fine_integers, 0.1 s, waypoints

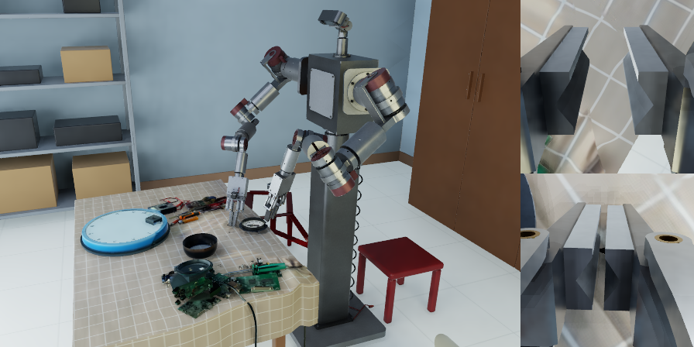R 379 -96 17, 28 39 -88, 82 -58 1, 3. L 302 153 147, 18 -28 -94, -87 -50 -1, 17. Camera 895 1676 916, -32 -88 -34, -94 34 0
37876,-9564,1693,-25246,-13142,-6508,339,30223,15303,14716,25503,-14848,4465,1736

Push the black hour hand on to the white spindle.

36322,-10914,1493,-25273,-13246,-6372,447,30205,15286,14659,25516,-14845,4522,1762
